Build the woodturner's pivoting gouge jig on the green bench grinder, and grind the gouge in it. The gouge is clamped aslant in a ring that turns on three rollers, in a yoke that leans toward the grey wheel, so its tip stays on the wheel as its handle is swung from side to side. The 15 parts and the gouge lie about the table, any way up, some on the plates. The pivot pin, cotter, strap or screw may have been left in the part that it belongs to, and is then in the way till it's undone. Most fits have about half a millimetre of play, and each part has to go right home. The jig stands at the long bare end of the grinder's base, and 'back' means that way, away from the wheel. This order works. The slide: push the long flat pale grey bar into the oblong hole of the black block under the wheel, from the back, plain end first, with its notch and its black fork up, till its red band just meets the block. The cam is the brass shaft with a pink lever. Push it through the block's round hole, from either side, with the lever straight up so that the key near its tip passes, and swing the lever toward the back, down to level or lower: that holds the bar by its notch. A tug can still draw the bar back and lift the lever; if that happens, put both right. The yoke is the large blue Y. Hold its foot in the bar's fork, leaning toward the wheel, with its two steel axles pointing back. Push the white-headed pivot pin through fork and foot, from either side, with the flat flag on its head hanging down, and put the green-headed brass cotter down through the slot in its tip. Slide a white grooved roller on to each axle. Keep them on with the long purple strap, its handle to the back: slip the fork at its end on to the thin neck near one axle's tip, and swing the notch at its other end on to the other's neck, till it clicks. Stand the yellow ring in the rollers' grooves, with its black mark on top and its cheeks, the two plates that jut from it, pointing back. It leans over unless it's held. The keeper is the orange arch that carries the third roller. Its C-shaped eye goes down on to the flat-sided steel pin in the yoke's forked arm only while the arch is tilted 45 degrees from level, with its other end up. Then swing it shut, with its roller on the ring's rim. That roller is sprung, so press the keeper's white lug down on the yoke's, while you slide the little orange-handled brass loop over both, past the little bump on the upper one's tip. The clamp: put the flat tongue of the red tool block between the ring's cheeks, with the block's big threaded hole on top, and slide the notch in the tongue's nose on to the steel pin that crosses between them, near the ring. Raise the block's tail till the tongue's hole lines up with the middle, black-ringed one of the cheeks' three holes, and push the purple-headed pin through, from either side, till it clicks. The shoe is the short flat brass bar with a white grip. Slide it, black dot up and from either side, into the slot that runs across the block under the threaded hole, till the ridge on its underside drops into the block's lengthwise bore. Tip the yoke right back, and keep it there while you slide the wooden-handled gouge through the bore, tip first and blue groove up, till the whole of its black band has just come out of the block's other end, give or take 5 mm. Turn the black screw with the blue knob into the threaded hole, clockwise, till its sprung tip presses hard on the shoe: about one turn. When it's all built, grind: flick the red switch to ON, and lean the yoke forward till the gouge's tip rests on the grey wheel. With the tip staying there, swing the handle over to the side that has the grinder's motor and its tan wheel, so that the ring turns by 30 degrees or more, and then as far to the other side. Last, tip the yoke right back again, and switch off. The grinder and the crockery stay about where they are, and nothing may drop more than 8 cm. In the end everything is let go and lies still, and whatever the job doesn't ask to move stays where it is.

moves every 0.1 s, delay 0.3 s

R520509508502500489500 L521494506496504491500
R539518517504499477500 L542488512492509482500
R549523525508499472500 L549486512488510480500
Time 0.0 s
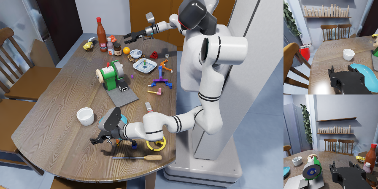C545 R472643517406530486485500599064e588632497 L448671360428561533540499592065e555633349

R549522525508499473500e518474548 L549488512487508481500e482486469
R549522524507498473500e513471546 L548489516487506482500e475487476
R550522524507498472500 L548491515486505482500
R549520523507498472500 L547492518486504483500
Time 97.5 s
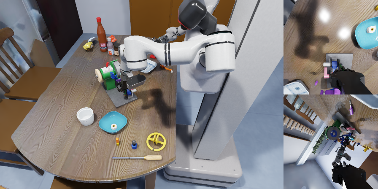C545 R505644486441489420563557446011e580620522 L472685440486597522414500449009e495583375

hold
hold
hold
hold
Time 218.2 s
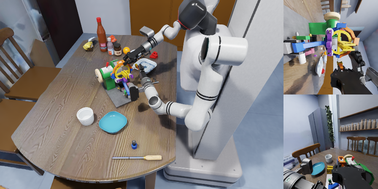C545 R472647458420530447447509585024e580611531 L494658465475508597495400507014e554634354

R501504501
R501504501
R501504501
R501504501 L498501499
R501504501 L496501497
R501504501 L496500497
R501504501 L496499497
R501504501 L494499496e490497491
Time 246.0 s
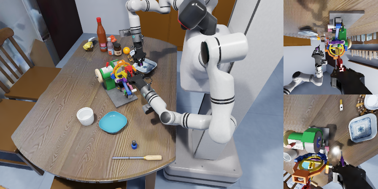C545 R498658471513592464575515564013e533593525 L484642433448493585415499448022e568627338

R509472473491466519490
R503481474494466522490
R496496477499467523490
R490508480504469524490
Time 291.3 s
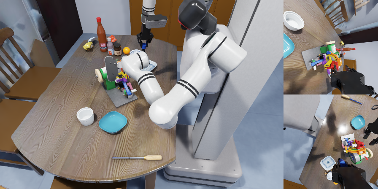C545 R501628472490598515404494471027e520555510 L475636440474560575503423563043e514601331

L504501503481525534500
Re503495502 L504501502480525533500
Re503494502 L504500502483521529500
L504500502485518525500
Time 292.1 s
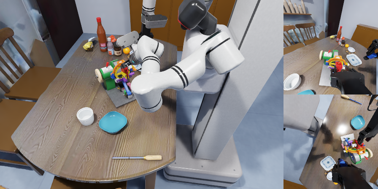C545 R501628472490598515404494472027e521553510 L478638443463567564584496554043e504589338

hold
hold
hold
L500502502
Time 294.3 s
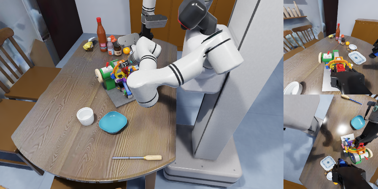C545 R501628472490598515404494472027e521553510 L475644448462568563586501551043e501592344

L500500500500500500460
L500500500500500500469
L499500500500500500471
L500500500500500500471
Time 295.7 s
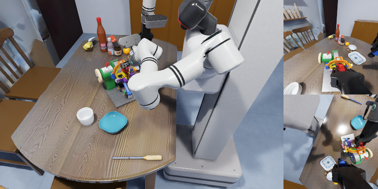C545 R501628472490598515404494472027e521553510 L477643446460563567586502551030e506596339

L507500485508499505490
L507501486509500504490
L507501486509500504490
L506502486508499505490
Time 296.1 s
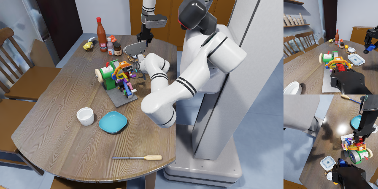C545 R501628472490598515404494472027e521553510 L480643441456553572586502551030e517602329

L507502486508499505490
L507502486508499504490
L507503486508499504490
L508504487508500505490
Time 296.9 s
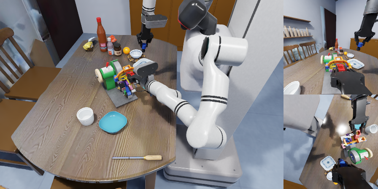C545 R501628472490598515404494472027e521553510 L486646431451529582586501551030e549610317

L504503492505500503490
L502501495503499502490
L502501496503499501490
L502502495503500502490
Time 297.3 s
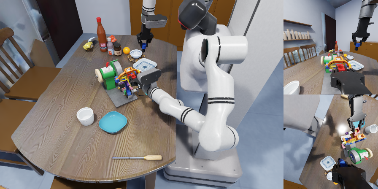C545 R501628472490598515404494472027e521553510 L487647428450522584586502551030e556612318

L502502494504500502490
L501501496
L501501497
L501501497501500501490
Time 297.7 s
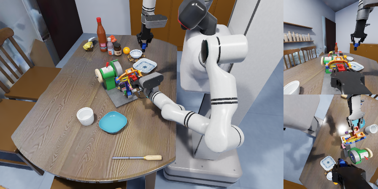C545 R501628472490598515404494472027e521553510 L488647426449518584586501551030e560613318

L500501497
hold
hold
hold
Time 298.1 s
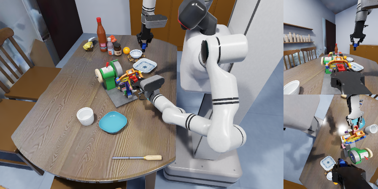C545 R501628472490598515404494472027e520553510 L489648425449516585586501551030e562613319

R500487485502501498490
R500475469504502497490
R498479459504500498490
R497490462503499498490
R497495468
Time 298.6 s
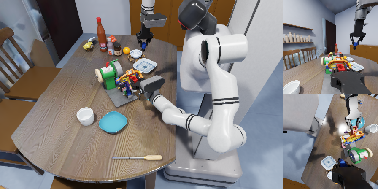C545 R501623466492598517403497474027e519551503 L489648425449516585586501551030e562613319

R495500469
R493505467e499496465
R492507465501499501490e500498464
R491509464499498502490
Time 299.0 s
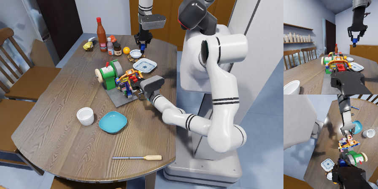C545 R499620451494598520403499474027e515548485 L488648425449516585586501551030e562613319

R491514466499498502490
R491515469499498502490
R492517472
R493517477499499502490
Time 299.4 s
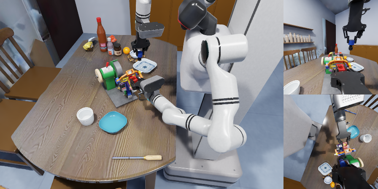C545 R494624437491598518404496473027e515550473 L488648425449516585586501551030e562613319

R494516482499499502490
R495512486499499501490
R498507493
R499507494499499501490
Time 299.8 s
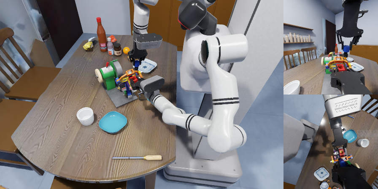C545 R492629429489598517404494472027e515552466 L488648425449516585586501551030e562613319

R497508494
R497509495
R498508496
R499507496500499500490
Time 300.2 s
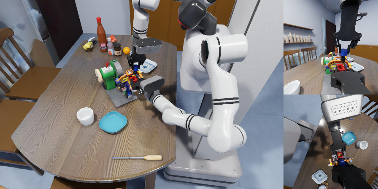C545 R490632426487598515405492471027e515554464 L488648425449516585586501551030e562613319

R499506496
R499506498
R499506499500500501490
R499504500
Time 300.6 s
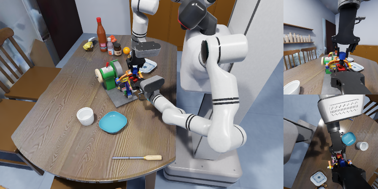C545 R490635425487598515405492470027e515556463 L488648425449516585586501551030e562613319

R500503501
R500502501
hold
hold
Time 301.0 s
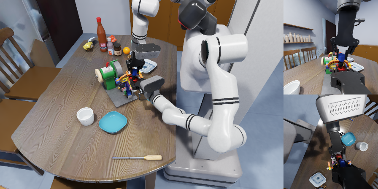C545 R489636424486598515405491470027e515556462 L488648425449516585586501551030e562613319

R500503501
R500505501499500500490
R500506500
R499505501
R499503501
R500503501
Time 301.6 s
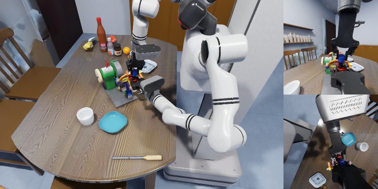C545 R489637424486598514405491470027e515557463 L488648425449516585586501551030e562613319

R500503501
R500502501
R500502501
R501502501
R501502501
R500502501
R500502501
R500502501
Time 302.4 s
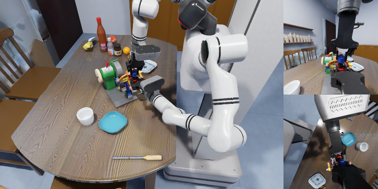C545 R489638424486598514405490470027e514557464 L488648425449516585586501551030e562613319

R501502501499508501504
R502501500498516502500
R502500501496526503500
R502499501495534504500
R500499501495535505500
R499501500495535505500
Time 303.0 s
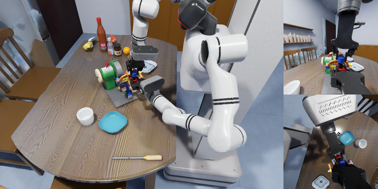C545 R489638424486598513401486501027e514557464 L488648425449516585586501551030e562613319

R500501500496528504500
R501501501497520503500
R501501501497525504500
R500501501495533504500e499506500
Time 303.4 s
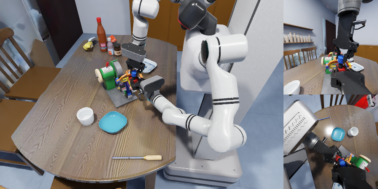C545 R489638424486598513413481546027e514557464 L488648425449516585586501551030e562613319

R500501500495536505500e498507500
R500503501495536505500
R500503501496528504500
R500502501497520502500
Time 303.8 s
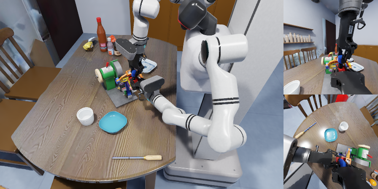C545 R489638424486598513441481579027e514558464 L488648425449516585586501551030e562613319

R500501501497526503500
R500503501496534505500
R500503501495535505500
R500502501495534505500
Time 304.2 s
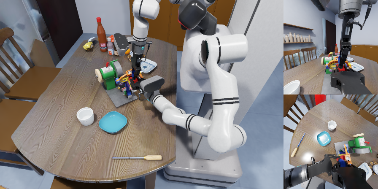C545 R489639424486598513479484597027e514559464 L488648425449516585586501551030e562613319

R499501501497519503500
R500500501500504500500e499505500
Re499506499
R500502501
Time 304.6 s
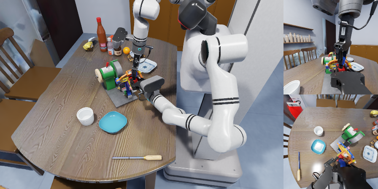C545 R489639424485598513523490597027e514559464 L488648425449516585586501551030e562613319

R500500500
hold
hold
hold
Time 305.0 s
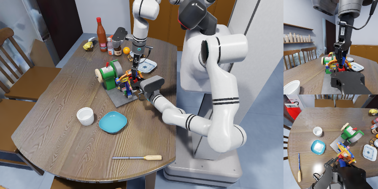C545 R489639424486598513523490597027e514560464 L488648425449516585586501551030e562613319

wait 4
R499501500500507498500
R498502500499513496500
R499504500497531500500
R500504500496546505500
R500502501496549506500
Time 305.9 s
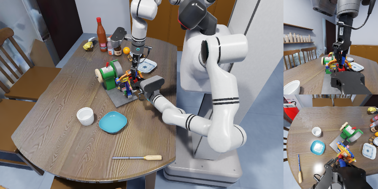C545 R489639424491599514539491592027e514561462 L488648425449516585586501551030e562613319

R500501501496549507500
R500500500496533504500
R500500500496517502500
R499500500496530504500
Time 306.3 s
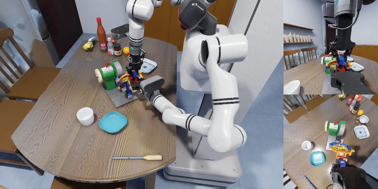C545 R489640424491599514587501549027e514561462 L488648425449516585586501551030e562613319

R499502500495546505500
R500504500495549506500e498509502
R500506501496549506500e498511502
R500507501496533504500
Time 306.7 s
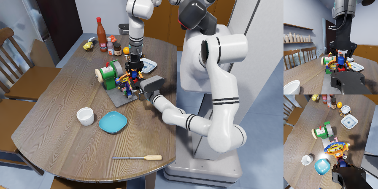C545 R489640424491599512600508504027e514561463 L488648425449516585586501551030e562613319

R500505501496518503500
R500501502496530504500
R501499502496545505500
R501498502495549505500
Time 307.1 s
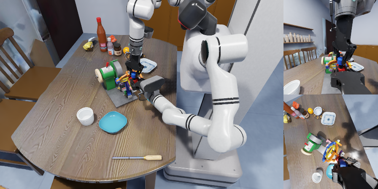C545 R488640424490599511588514454027e513563464 L488648425449516585586501551030e562613319

R501499501495549505500
R501501501496534504500
R501503501498518504500
R500505500496529504500
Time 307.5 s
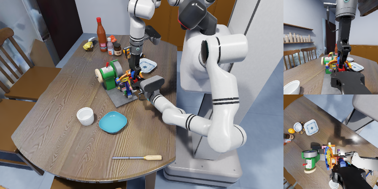C545 R488640424489599511534514407027e513563465 L489648425449516585586501551030e562613319

R500504500494545505500e499510501
R501503501493549505500e499510501
R500500500500500500500
R500500500500500500500
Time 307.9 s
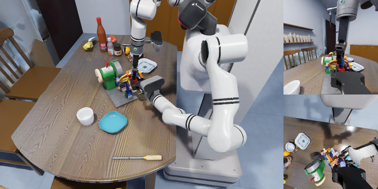C545 R488641425487599511485509402027e513564465 L488648425449516585586501551030e562613319

R500500500498514502500
R500501500499505501500
hold
hold
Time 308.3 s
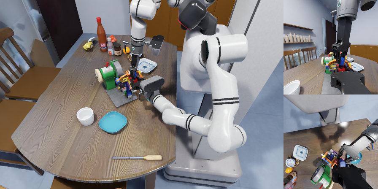C545 R488640425487598511468507406027e512566465 L488648425449516585586501551030e562613319

hold
L500500501500500500514
L500500501500500500509
L500500500500500500507
hold
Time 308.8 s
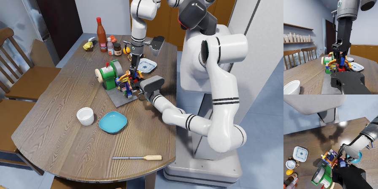C545 R488641425487598511468506406027e512566466 L488648425449516585586501552030e562613319

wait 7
L506499489500499500500
L512499479499498499500
L515503467497494495500
L516506461496491492500
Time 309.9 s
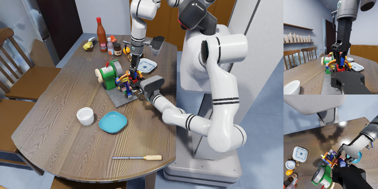C545 R488641425487599511468506406027e512566466 L490647423449516584585501552038e566610317

L517514453493487489500
L517519448491484487500
L518523446491482486500
L518526447492481487500
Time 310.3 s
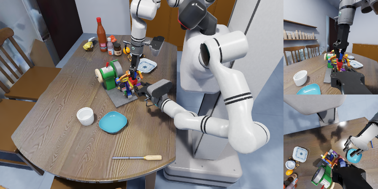C545 R488641425487599511468506406027e512566466 L496649409441525577579497561038e577602315

L518528448493481487500e543477521
L518529449493481488500
L517530451492482490500
L517532452493481490500
